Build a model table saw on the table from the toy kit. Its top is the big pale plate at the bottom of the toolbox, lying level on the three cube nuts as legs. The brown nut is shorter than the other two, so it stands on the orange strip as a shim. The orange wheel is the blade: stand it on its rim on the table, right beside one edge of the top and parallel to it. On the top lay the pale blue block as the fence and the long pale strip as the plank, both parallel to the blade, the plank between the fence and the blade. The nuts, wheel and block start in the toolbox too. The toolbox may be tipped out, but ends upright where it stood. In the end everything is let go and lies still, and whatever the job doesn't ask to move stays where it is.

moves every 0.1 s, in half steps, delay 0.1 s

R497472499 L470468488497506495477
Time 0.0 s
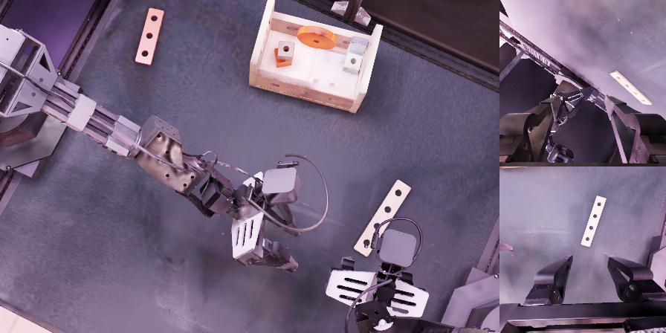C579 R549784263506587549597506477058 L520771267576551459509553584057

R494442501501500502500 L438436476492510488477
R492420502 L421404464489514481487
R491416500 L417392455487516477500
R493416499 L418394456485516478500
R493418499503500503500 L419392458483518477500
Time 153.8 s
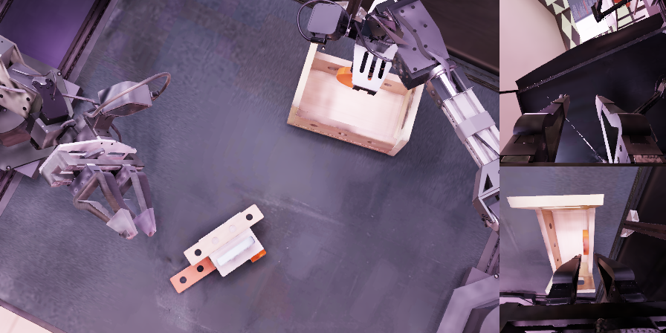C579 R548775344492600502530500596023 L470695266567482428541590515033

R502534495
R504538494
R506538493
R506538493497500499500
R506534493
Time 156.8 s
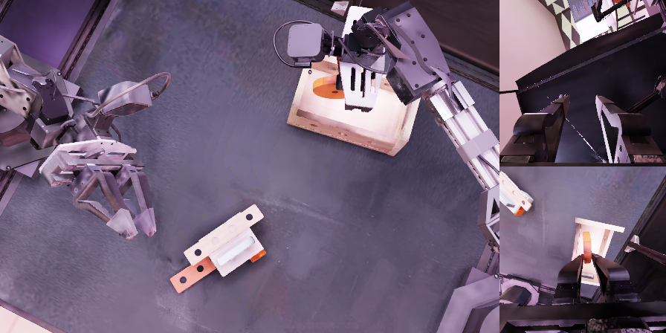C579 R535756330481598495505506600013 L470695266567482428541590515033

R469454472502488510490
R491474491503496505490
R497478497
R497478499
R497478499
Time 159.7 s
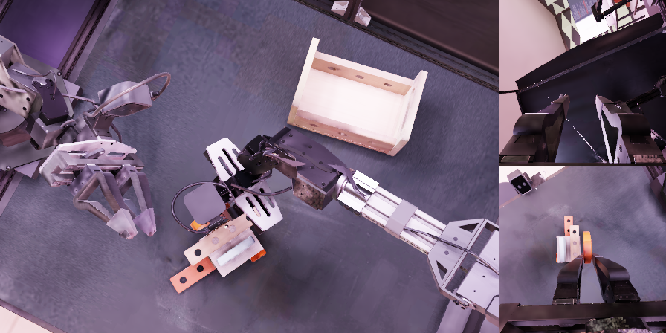C579 R488772283458586472443499582013 L470695266567482428541590515033

R502506499
R500504500
hold
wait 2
R500512500
R501526502
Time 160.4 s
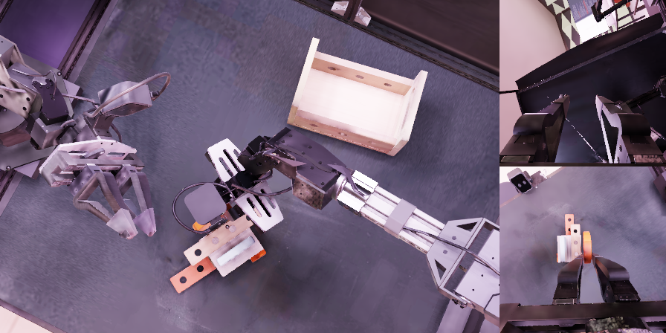C579 R488774282459587472443500582013 L470695266567482428541590515033

R503534501
R502534499
R502530499
R502530499
R500532500
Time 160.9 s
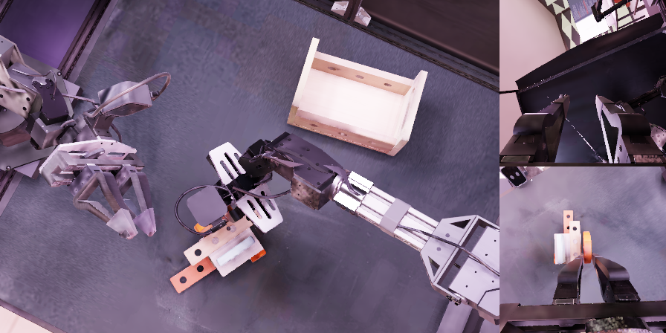C579 R488780282459587472443500582013 L470695266567482428541590515033

R501534502499502498490
R503534501
R502528499
R501524497
R502520499
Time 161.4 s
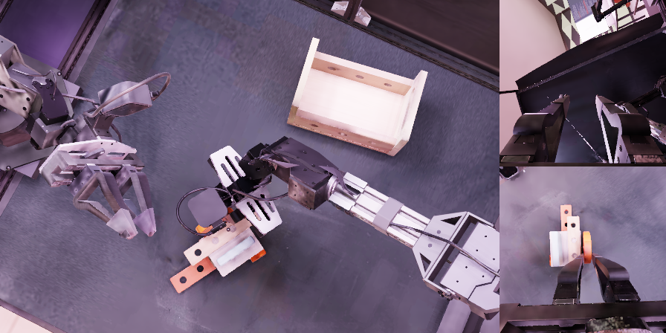C579 R488787283459587472444500583013 L470695266567482428541590515033

R501512497
R500504500
hold
hold
R500500500500500500514
R500500500500500500512
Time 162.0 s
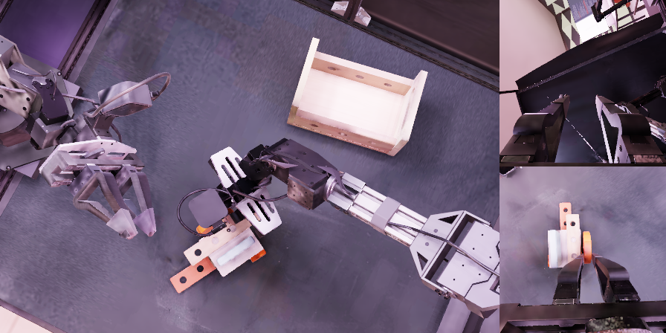C579 R488789283459587472444500583014 L470695266567482428541590515033

R500500500500500500509
hold
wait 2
R495462503501498502500
R492424506502498504500
R526404490504512498500
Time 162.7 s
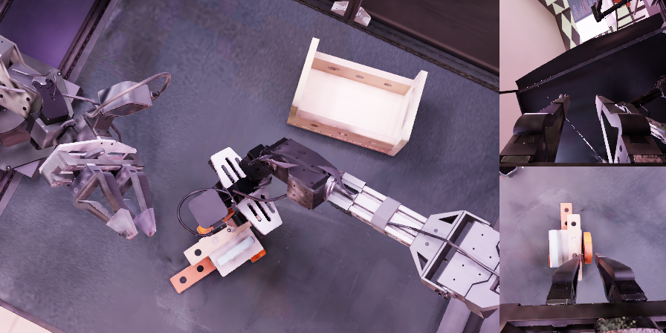C579 R488788282460587471443501582023 L470695266567482428541590515033

R565398474505528491500
R589404463505534487506
R593412459505534487506
R558442469503520492500
R525472482503506497500
